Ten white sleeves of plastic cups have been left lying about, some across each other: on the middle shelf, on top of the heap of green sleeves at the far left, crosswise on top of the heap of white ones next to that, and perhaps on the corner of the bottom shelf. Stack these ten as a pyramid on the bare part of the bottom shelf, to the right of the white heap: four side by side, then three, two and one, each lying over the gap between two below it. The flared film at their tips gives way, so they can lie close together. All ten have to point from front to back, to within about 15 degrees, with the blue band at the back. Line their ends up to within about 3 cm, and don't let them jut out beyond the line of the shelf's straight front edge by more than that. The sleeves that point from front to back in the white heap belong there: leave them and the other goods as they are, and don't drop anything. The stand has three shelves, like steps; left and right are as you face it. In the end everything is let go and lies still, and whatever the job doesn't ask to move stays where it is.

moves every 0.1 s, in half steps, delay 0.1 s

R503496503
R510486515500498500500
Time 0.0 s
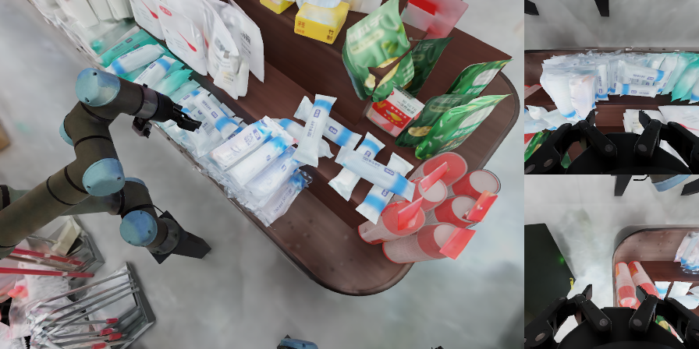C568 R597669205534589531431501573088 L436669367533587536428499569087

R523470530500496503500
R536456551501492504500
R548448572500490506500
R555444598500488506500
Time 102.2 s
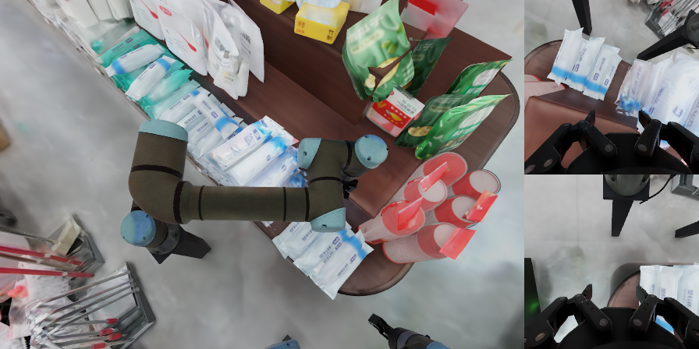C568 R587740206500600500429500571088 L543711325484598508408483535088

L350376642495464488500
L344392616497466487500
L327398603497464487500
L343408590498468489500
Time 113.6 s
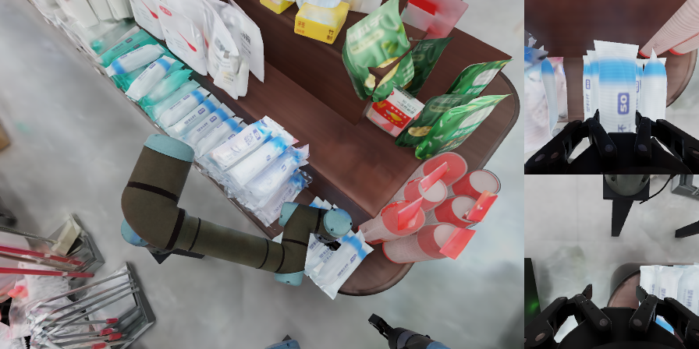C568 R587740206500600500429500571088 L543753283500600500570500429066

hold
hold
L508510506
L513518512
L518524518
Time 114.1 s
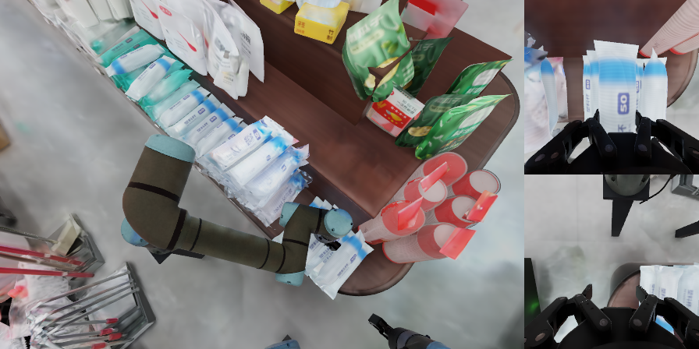C568 R587740206500600500429500571088 L543754284500600500570500429066

L518522518
L518522518
L515516514
L509510508
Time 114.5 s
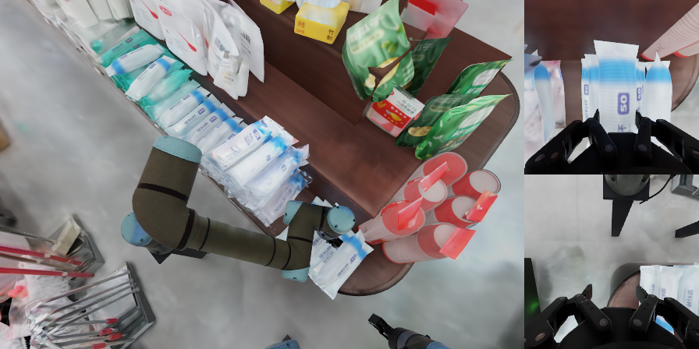C568 R587740206500600500429500571088 L546757287500600500570500429066

L504508502
L503506500500500500514
L501506502500500500505
L498502501500500500505
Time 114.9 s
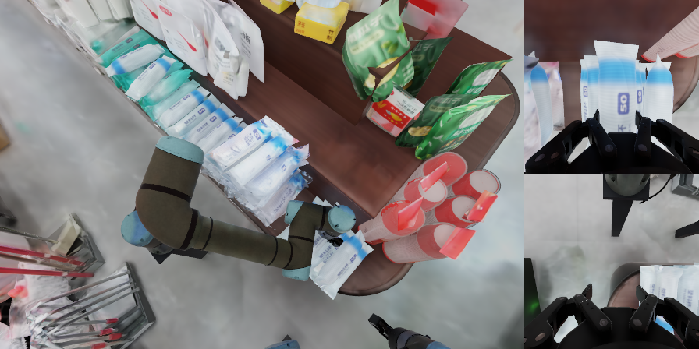C568 R587740206500600500429500571088 L547759287500600500570500429071

L500500500
L498486501
L501472502
L501464502
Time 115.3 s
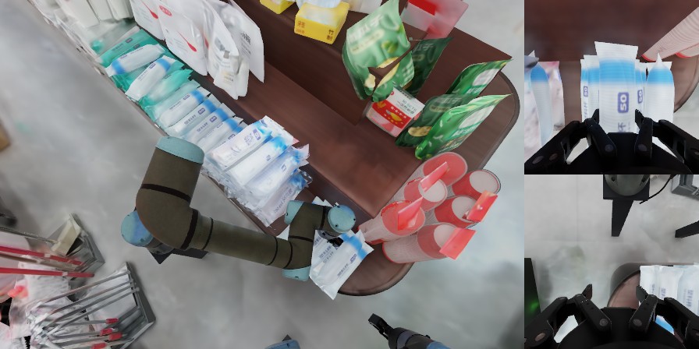C568 R587740206500600500429500571088 L546757287500600500570500429071

L503464500
L500464500
L500472500
L499474498500500500517
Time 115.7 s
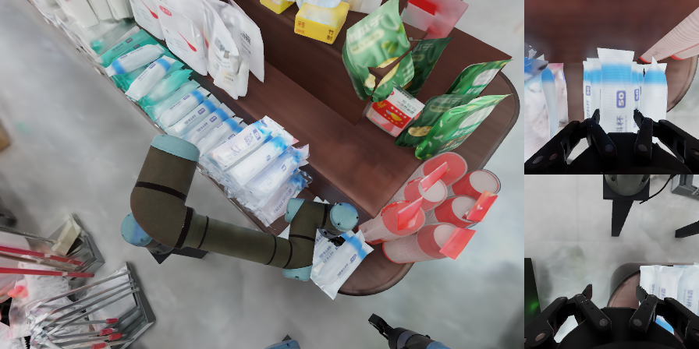C568 R587740206500600500429500571088 L547752287500600500570500429071

L497472497500500500517
L499470496500500500516
L499480496
L502492499
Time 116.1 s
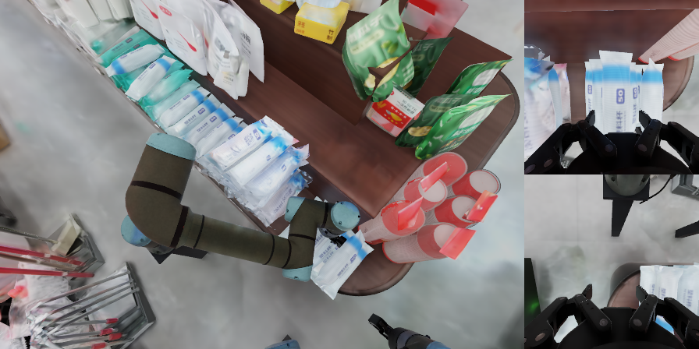C568 R587740206500600500429500571088 L546748287499600500570501429088

hold
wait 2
L495482512
L482440547499496498500
L459382596499492498500
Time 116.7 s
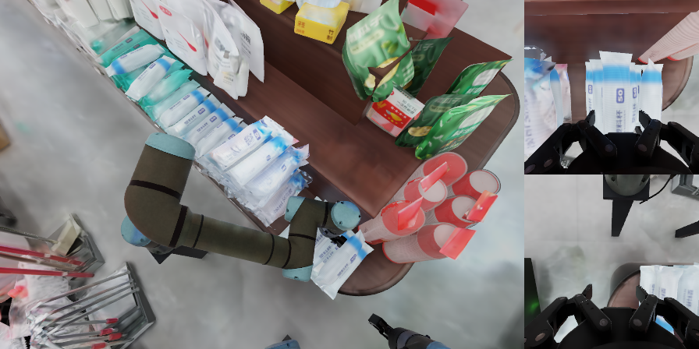C568 R587740206500600500429500571088 L545745289499600500570501429088

L427326642499490498500
L389288669500488500500
L417354616500492500500
L390348615500490500500
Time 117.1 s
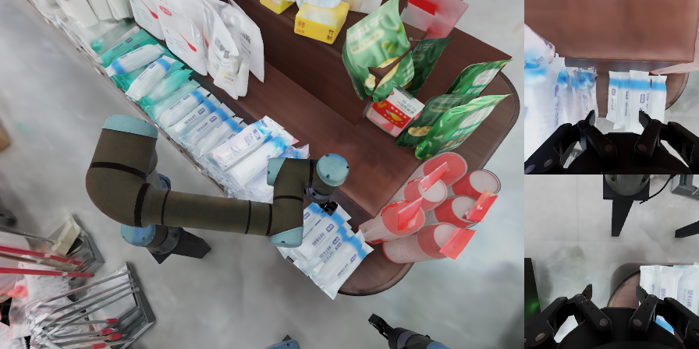C568 R587740206500600500429500571088 L529712315500600500575500434088

L350334623500490500500
L365348610502490499500
L354362591502492499500
L336370580500490500500
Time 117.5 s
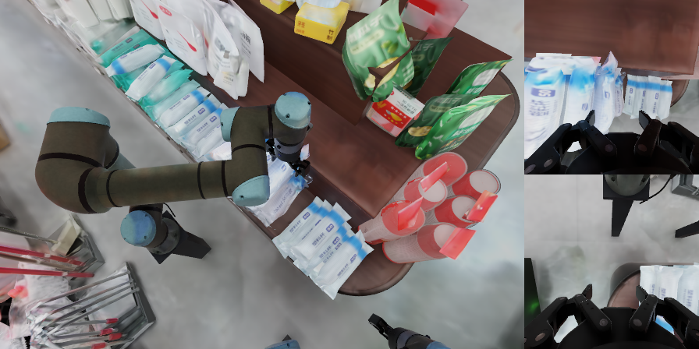C568 R587740206500600500429500571088 L508689332499600500578501438088

L353382571500492500500
L369408547500492500500
L387430531
L383428532499494498500
